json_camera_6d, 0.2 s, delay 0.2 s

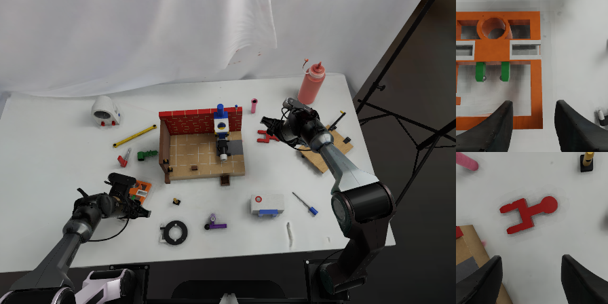R 168 -55 920, -11 10 99, 88 46 5, 50. L -298 170 871, 8 19 98, 97 23 -12, 34. Camera 940, -1 -42 -91
{"right": {"position": [0.168, -0.055, 0.920], "rotation": [0.454, -0.880, 0.137, 0.884, 0.464, 0.051], "gripper": 0.050}, "left": {"position": [-0.298, 0.170, 0.871], "rotation": [0.247, -0.955, 0.161, 0.965, 0.229, -0.125], "gripper": 0.034}}

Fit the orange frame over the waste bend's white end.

{"right": {"position": [0.176, -0.053, 0.940], "rotation": [0.706, -0.662, 0.251, 0.685, 0.728, -0.008], "gripper": 0.050}, "left": {"position": [-0.298, 0.170, 0.871], "rotation": [0.248, -0.955, 0.161, 0.965, 0.230, -0.125], "gripper": 0.035}}
